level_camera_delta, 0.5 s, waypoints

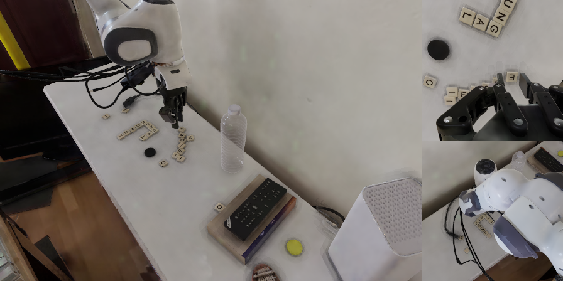R -115 534 625, 1 100 0, 33 -1 94, 30. Camera 575, -2 70 71, 100 3 0

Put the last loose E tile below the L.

R497527511500507502499
